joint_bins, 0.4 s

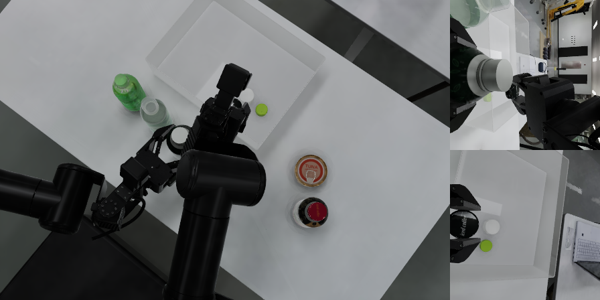R joints -41 -6 28 -71 -50 64 -33, 624 -66 145, 60 11 -79, 18 -98 0, 37. L joints -27 18 -75 -85 44 -5 61, 502 -25 126, 96 -7 -27, -7 -100 -1, 65. Camera 409 -205 1027, 14 11 -98, 61 -80 0

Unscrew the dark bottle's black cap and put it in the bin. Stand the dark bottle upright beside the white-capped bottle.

115 135 153 178 134 86 147 0 134 117 128 159 121 108 117 58
